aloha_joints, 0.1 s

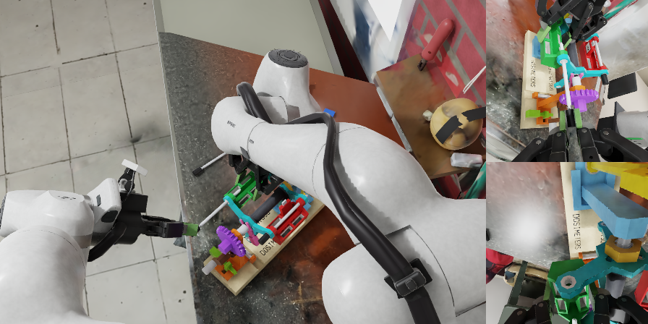R joints 27 17 -19 -116 24 122 53, 547 -90 159, -15 23 -96, -85 -53 0, 45. L joints -9 8 11 -134 -66 110 86, 469 50 195, -6 -85 -52, -59 -39 71, 12. Camera 2 62 1208, 50 -13 -86, -25 -97 0
[-0.151, 0.141, 0.194, -2.341, -1.157, 1.912, 1.493, 0.14, 0.472, 0.294, -0.336, -2.018, 0.415, 2.136, 0.926, 0.51]

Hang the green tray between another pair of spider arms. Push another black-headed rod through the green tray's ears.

[-0.156, 0.155, 0.188, -2.323, -1.164, 1.914, 1.486, 0.00, 0.472, 0.294, -0.336, -2.018, 0.415, 2.136, 0.926, 0.06]
